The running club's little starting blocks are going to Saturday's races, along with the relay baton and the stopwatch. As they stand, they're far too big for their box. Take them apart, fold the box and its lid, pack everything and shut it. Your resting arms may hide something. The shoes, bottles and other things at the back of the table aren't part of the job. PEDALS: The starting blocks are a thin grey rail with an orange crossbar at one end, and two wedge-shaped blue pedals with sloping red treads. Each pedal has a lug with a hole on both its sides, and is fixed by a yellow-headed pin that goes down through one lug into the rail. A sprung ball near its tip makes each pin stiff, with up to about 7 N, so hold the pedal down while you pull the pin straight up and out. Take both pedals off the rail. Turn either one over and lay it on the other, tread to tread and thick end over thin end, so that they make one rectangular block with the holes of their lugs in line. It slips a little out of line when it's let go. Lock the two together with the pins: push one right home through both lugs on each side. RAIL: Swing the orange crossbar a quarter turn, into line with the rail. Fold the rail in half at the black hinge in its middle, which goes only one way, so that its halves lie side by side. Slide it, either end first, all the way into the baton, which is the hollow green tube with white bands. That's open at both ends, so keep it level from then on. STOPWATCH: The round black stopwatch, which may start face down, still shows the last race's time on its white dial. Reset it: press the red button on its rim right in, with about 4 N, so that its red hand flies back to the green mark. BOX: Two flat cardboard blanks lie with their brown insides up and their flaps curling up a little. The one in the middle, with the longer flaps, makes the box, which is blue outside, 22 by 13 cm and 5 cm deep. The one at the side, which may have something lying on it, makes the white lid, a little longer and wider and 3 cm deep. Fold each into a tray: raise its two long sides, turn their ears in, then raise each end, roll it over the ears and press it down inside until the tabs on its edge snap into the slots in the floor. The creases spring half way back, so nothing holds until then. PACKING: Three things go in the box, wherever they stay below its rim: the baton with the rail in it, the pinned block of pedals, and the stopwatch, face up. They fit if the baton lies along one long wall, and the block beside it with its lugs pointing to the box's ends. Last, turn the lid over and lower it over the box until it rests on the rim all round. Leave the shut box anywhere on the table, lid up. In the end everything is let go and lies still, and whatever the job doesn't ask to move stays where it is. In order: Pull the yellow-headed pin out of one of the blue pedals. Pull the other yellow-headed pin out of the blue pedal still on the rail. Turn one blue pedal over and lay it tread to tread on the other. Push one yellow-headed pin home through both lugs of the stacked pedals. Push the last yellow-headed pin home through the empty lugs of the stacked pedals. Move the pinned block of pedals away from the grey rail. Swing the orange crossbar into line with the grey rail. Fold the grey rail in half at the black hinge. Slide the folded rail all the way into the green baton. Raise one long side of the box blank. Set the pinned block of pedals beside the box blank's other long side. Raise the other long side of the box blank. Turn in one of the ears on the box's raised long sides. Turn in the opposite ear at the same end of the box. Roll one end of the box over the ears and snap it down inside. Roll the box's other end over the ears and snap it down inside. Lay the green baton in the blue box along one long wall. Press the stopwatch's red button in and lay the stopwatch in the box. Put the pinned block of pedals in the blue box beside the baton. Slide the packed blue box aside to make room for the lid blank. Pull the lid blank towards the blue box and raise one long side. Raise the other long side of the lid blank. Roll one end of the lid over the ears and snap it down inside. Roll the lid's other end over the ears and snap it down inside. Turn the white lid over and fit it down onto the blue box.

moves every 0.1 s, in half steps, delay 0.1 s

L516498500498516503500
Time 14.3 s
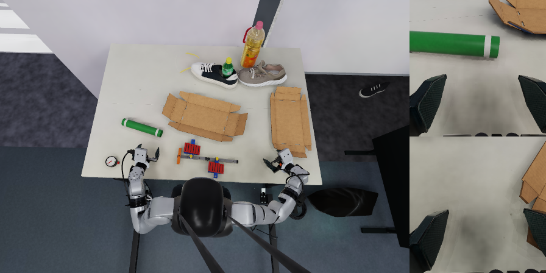C571 R593747313453557567584506554081e581713247 L444740321516537591598507480082e446724236

L531496502494530506500
L541496500492540509500
L544498499491542508500
R470492499502492501494 L539498499492536507500
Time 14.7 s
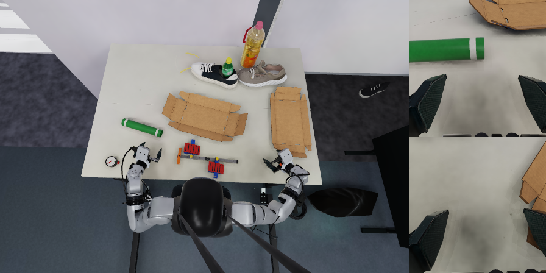C571 R593747313453557567584506554081e581713247 L449739321530541586592510463082e443722238

R442484497502482501494 L534496501493532508500
R419476498503476504500 L531498499494528506500
R443480503505484503500 L516500500495518504500
R443482500504484505493 L516500500495518504494
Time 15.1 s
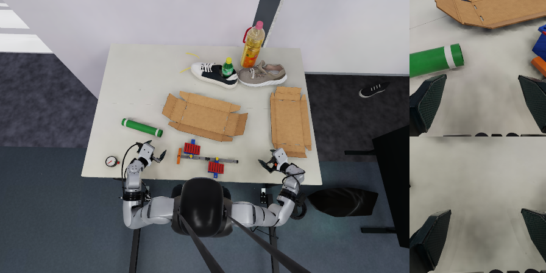C571 R584744312446556563578506562076e581713244 L455739321545546577583512445082e439719241

R434482499503480504493 L521498500495522504494
R417478497503476504500 L525496500496526507500
R444484498503484504500 L513498501497516505500
R443484495503484504493 L513498501497518505500
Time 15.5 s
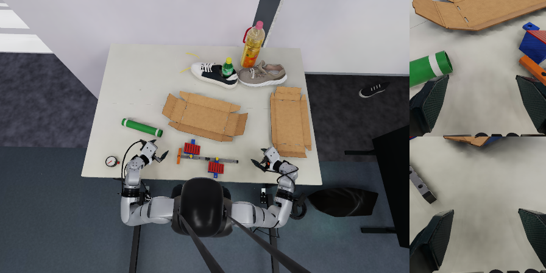C571 R573741312438554557570506571070e581714243 L459738321553549569574512434076e437717244

R435482498503482504493 L518498501494522506500
R417478497503476504500 L524496502496526507500
R442486497501484503500 L514500499495516504500
R442486497503484504492 L513500501497516505500
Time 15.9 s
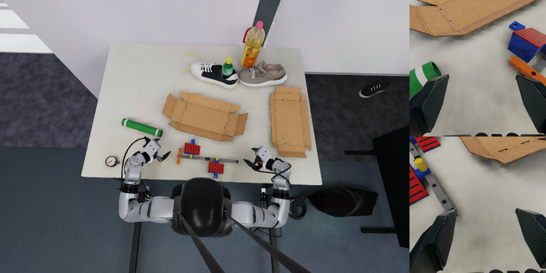C571 R562738312431553550562506578064e581714243 L464738321560552560565512425076e435715248

R434484495503482504493 L518498501496520507500
R418478495504476505500 L521496503495526509500
R445484496501484503500 L513498501497518505500
R443486495501484503492 L512500500495516504500
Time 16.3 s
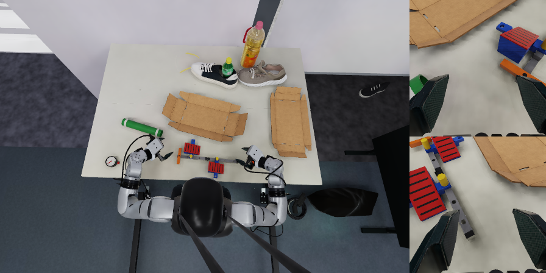C571 R551735312425551543552505585058e580715245 L468738321566555551554512417076e434714252

R434484495501480503492 L516498500495520504500
R418480495503476504500 L521496503496526507500
R443490495501484503500 L512500502496516507500
R444490494501484503493 L512500502496516507494
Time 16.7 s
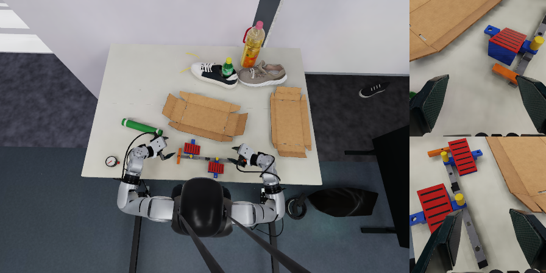C571 R539732311420550535542504591050e579715250 L472737320571558540542511410076e434712257

R435486493501480503493 L515498502496520507494
R417480492503476504500 L520496502496526507500
R444490494499484502500 L511498501497516505500
R445490492499484502493 L511498501496516507500
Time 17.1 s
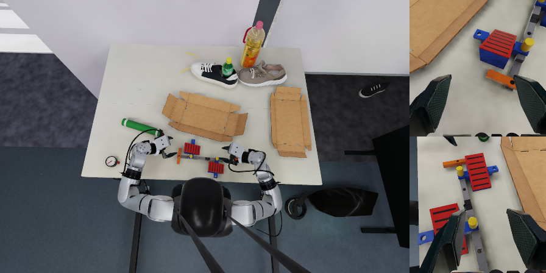C571 R528729311416548526531503595044e578716256 L475737320574561529529510405071e435711262

R437486494501480503493 L515496502496520507500
R419480493503476504500 L520494505496524507500
R444490494499484502500 L510498503497516505500
R444500494499486502494 L514498503497518505500
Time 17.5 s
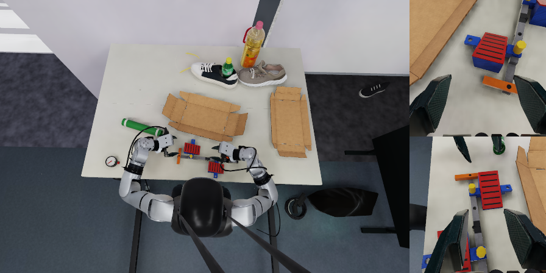C571 R517726311413546517520502598038e574717263 L479736320575564518516509402071e436710267

R436504496499484502494 L520496502496522507500
R429504499502482501500 L523494504496524507500
R448520503501490498500 L515498502494520506495e507478532
R462532502 L512498502495516504495e504476525
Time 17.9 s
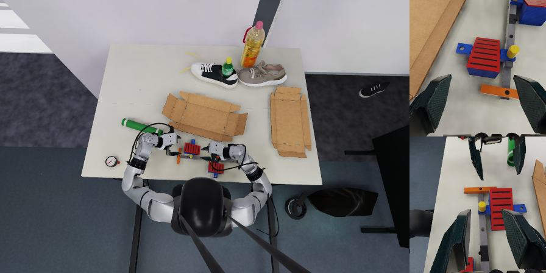C571 R506726310411545507510503600033e569718269 L483736320574567506502507400070e438709272

R470530504 L511496501496514503500
R477524503 L511494501498510499500
R482520504 L507492504498508499500
R483516502 L508490507
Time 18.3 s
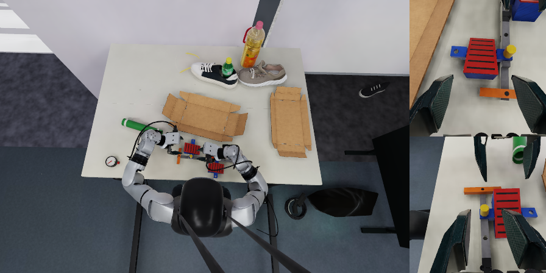C571 R501731310411546507509503600033e566720270 L484737319572569498493504400066e439706276

R483512502 L507490508502504501500e499480513
R485510503 L505492507502504501500e498478512
R485510503 L506490506501504498500
R485510503 L509492505499504497500
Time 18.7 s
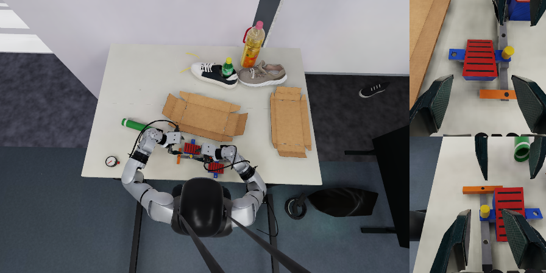C571 R499734310411546507509503600033e565721270 L485737319571571494489503401066e439704277

R487506502 L505490507
R490502501 L504488509
R493498501 L502490508
R494496499 L502488508
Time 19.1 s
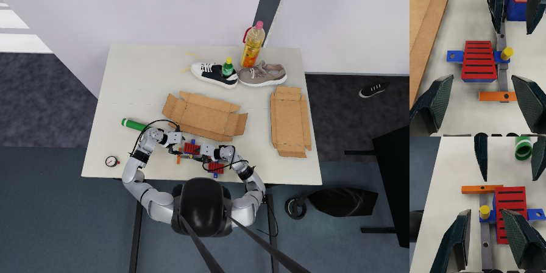C571 R498735310412546507509503600033e564721270 L486737319571570492487502401066e439703278

R496496500 L502488508
R496496500 L501490507
R496496500 L502492505
R497498501 L501496503
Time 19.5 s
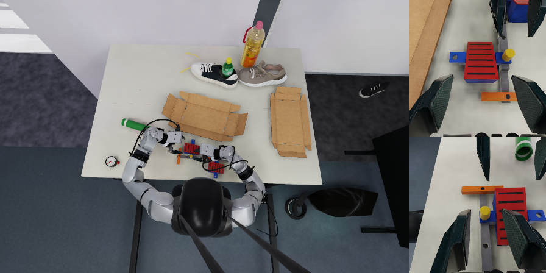C571 R498735310411546507509503600033e564722270 L486736319571570493488503401066e439703278

hold
hold
hold
R487516502 L504518500
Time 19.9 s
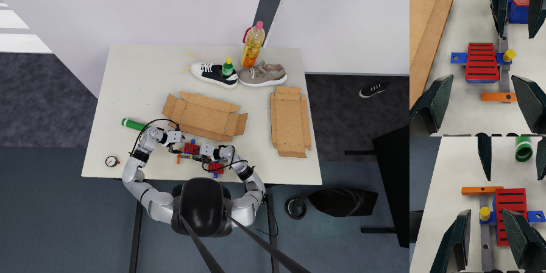C571 R498735310411546507509502600033e563722270 L486736320571570494488503401066e440703279

R480530503 L507534499
R479538504 L506544497501500503500
R489530503 L501536498
R493524501 L505528498
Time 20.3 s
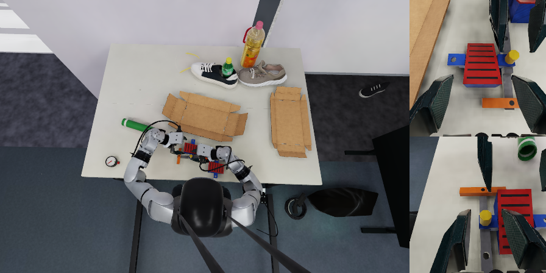C571 R494739311411545507509502600033e561723270 L488740319572569493488503401066e441705279

R496520500 L508524498e503498504
R494520499 L511524497e503498504
R496518500 L509520496
R496516500 L512518495
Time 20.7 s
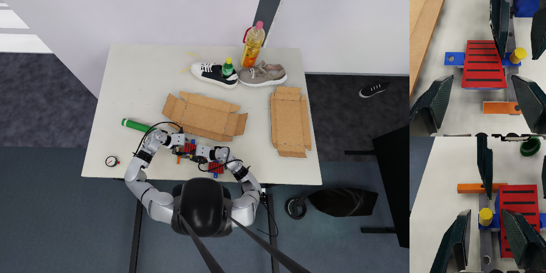C571 R493742311411546507509502600033e560724270 L489743319571570494488504401066e441706279

R498510499 L509512496
R499506497 L502508497
R499504497 L499506497
R499504497 L499506497
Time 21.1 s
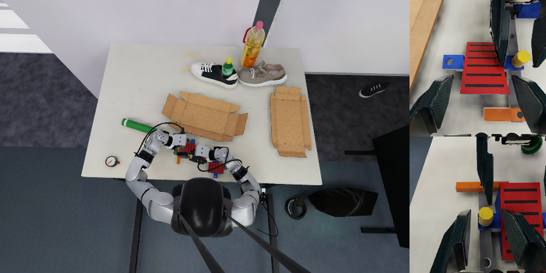C571 R493743311411546507509502600033e560724270 L491745319571570494488504401066e442706279

R499504497500500500468 L499506497499502502460
R499504497500500500468 L499506497499502502460
R501502498500500500482 L499504497499500502460
R500500500500500500488 L498504499501500503460
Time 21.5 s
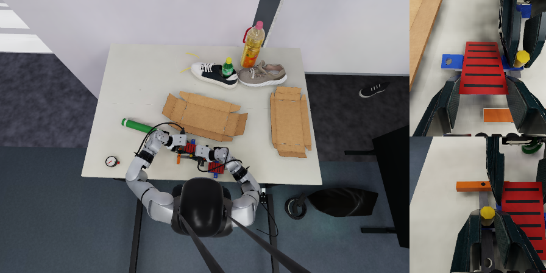C571 R493744311411546507509501600013e560724269 L491745319571570493487504401046e442706279

R500500500500500500488 L498502499499500502460
R500500500500500500488 L499502497499500502460
hold
hold
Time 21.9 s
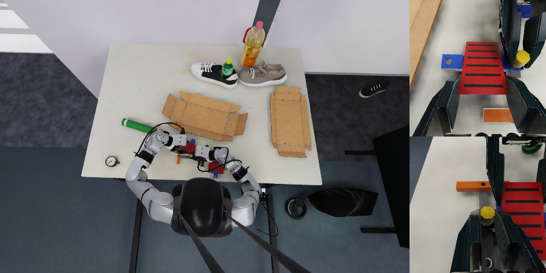C571 R493744311411545507509501600013e560725269 L491745319571570494488504401046e442706279

L497508496
L494512494496500503490
L494514494
L494514494495498504490
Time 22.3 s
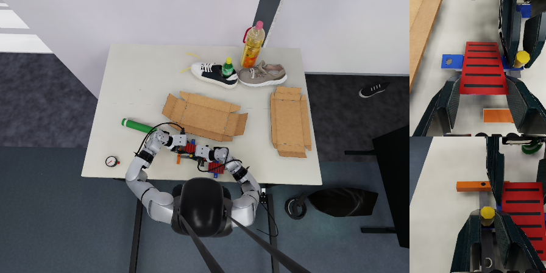C571 R493744311411545507509501600013e560725269 L491745319571570494487504401046e442706279

L494512494495498504490
L494512494495498504490
L494512494
L494512494
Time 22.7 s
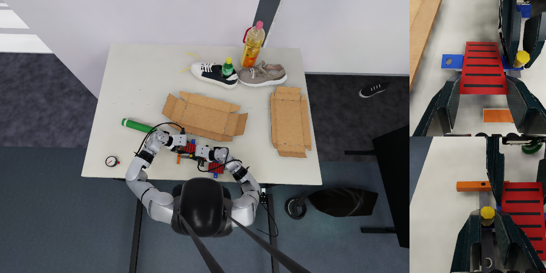C571 R493744311411545507509501600013e560724269 L491745319571570493487504401046e442706279

L494512494
L494512494
L494512494
R500492500 L494512494
R498484499 L494512494
R500472500 L494512494
R499462502 L494512494
R499452502 L494512494
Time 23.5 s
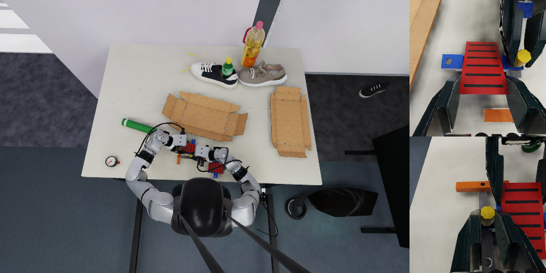C571 R493742311412547508510502600013e560724270 L491745319571570493487504401046e442706279

R502454501 L494512494
R501464503 L494512494
R502482501 L494512494
R502494501 L494512494
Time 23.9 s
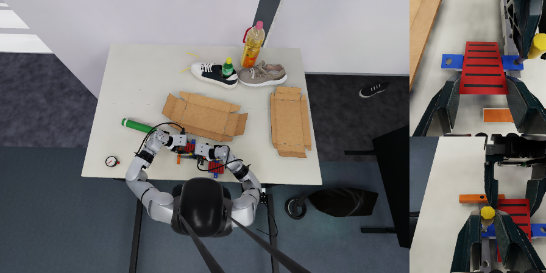C571 R493736311412546508509501600013e560723272 L491745319571570493487504401046e442706279

R502496501 L497504498499498502490
R503496504 L500496500500500500490
R503496504 L497498505500484500490
R502496501 L494498510500468500490
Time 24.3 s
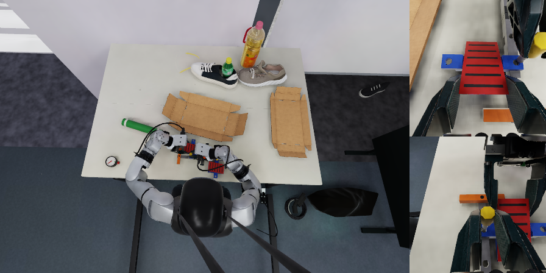C571 R493736311412546508509501600013e560722272 L491745319571570494488504401046e441706279

L494498515500454500490
L493498521500450500490
R498504499 L493498521500450500490
R497508501 L491498520500450500490
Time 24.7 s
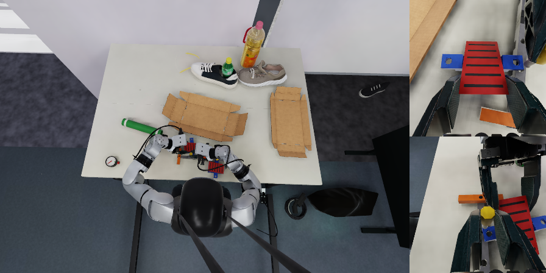C571 R493735311411546508509501600013e560722272 L491745320570570509510503401046e439707276

R498512499 L489500515500466500490
R500518500 L491502508500482500490
R499514497 L493502505502492501490
R498510499 L493502505501494503490
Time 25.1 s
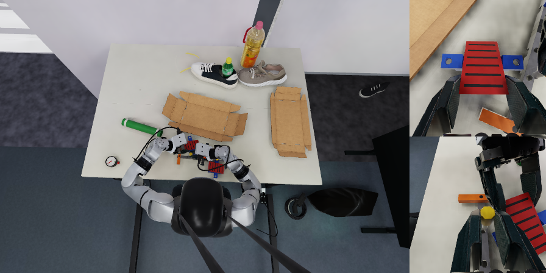C571 R493736311411545508509501600013e560723272 L490745322568570521526503404046e438707274

R498506499 L493502505
R498506499 L493502505
R499504497 L493502505
R497504496 L494502503
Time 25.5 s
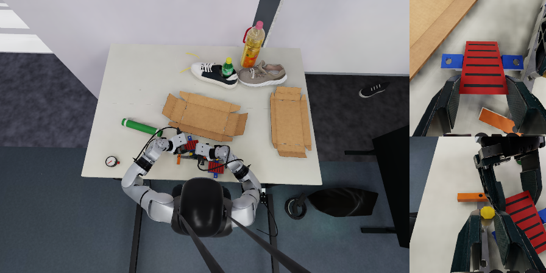C571 R493737311411545508509501600013e560723272 L490745322568570521527503404046e438708274

R499504497 L494502503
L494502503
L494502503
L494502503
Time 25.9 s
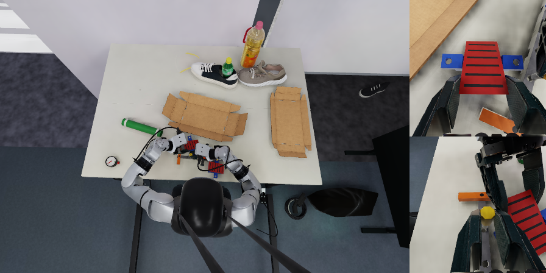C571 R493738311411545507509501600013e560723271 L490745322568570522528503404046e438708274

L495502502
R499502497 L496502503
R500504496 L496502503
R500502496 L497502501
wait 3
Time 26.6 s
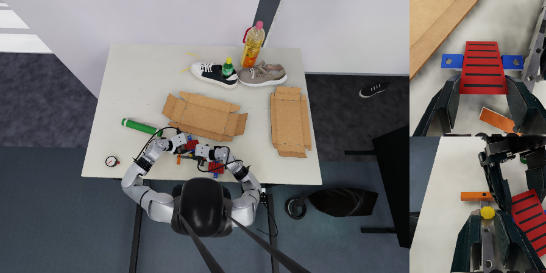C571 R493738310411545507508501600013e560723271 L490745322568570522528503404046e438708273

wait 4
R503506502
R505508503
R503510502
R503512499
R500514500
